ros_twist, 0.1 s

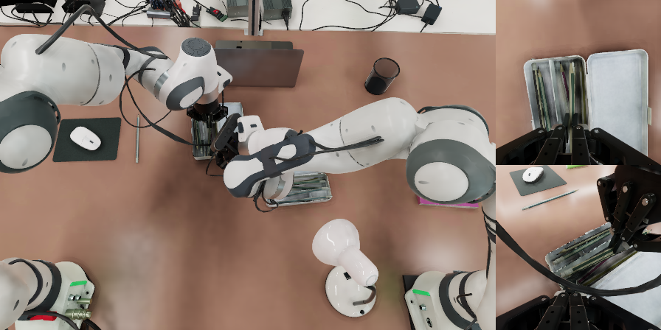R 422 116 36, 30 61 -74, 91 -43 1, 1. L 522 146 43, 0 1 -100, 4 -100 -1, 6. Camera -23 14 965, 39 0 -92, 3 -100 1

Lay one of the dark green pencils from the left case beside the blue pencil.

right_twist: {linear: {x: 0.000, y: 0.000, z: 0.000}, angular: {x: 0.00, y: 0.00, z: 0.00}}
right_gripper: {position: 0.000}
left_twist: {linear: {x: -0.011, y: 0.073, z: 0.141}, angular: {x: 0.00, y: 0.00, z: 0.00}}
left_gripper: {position: 0.000}
